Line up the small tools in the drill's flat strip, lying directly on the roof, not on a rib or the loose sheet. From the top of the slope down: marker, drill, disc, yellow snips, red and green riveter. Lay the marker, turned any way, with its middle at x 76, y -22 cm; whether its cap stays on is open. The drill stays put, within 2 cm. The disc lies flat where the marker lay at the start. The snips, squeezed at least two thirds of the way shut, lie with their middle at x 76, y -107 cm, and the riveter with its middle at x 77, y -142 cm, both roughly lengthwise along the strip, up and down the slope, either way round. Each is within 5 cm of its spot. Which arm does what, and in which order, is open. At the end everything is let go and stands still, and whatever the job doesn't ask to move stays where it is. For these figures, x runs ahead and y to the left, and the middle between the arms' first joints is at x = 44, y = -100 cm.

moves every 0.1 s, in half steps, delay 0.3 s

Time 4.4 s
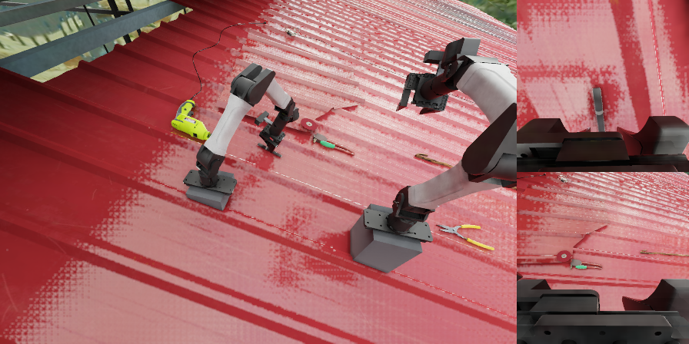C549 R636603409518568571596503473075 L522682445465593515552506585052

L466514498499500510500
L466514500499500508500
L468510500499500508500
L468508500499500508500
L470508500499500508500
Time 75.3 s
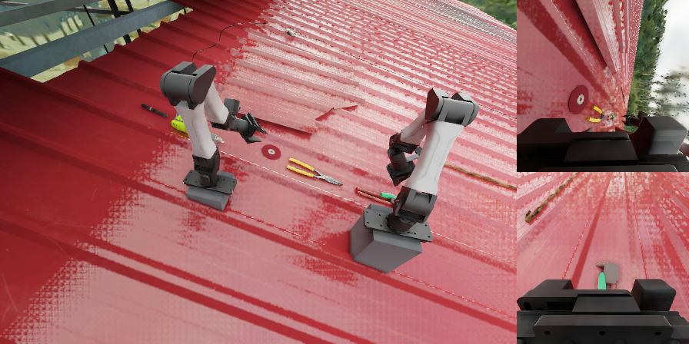C549 R665695399558581487487494401038 L510652434570555546556418514046

hold
hold
hold
hold
hold
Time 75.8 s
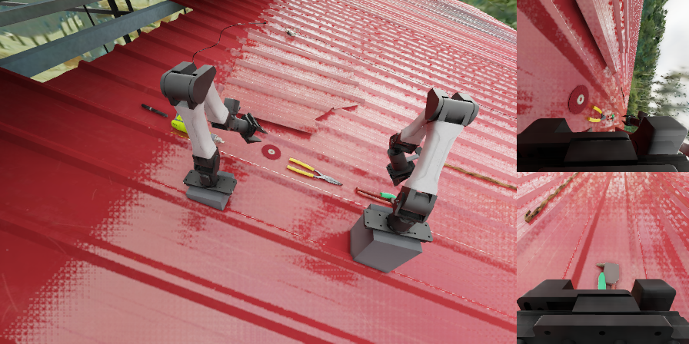C549 R665695399557581487487494401038 L510652434570555546556418514046

done
